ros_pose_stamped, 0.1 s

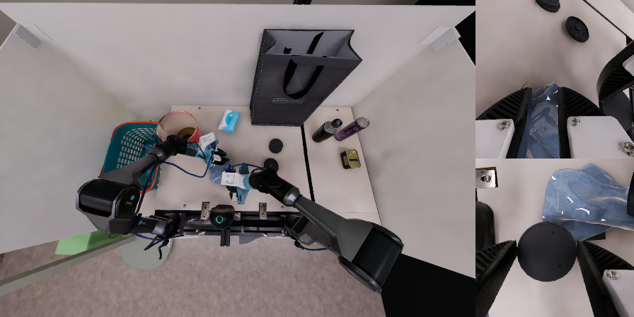R 170 -5 63, 1 43 -90, 99 -10 -3, 74. L 298 41 60, -2 -77 -64, -85 -32 42, 28. Camera 110 -25 690, 28 0 -96, 1 -100 0
right_pose: {position: {x: 0.1702, y: -0.0055, z: 0.0626}, orientation: {x: -0.726, y: -0.651, z: -0.152, w: 0.159}}
right_gripper: {position: 0.0737}
left_pose: {position: {x: 0.2980, y: 0.0406, z: 0.0604}, orientation: {x: 0.788, y: -0.445, z: 0.199, w: 0.376}}
left_gripper: {position: 0.0285}

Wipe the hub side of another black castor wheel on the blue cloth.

right_pose: {position: {x: 0.1727, y: 0.0002, z: 0.1036}, orientation: {x: -0.722, y: -0.650, z: -0.170, w: 0.166}}
right_gripper: {position: 0.0555}
left_pose: {position: {x: 0.3003, y: 0.0382, z: 0.0834}, orientation: {x: 0.791, y: -0.452, z: 0.193, w: 0.364}}
left_gripper: {position: 0.0282}
